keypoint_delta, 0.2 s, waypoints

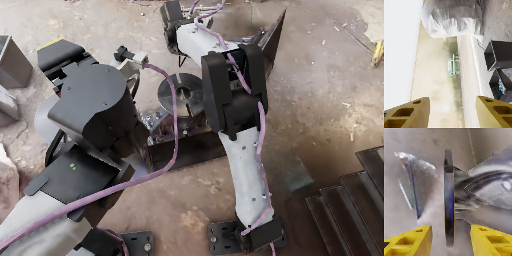R 74 483 535, 53 61 59, 83 -25 -49, 35. L -196 244 226, -68 1 73, -1 100 -1, 42. Camera 572, 5 90 43, 100 -5 0

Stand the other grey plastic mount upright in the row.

R506503509498501499491505504 L500500500500505500500496500
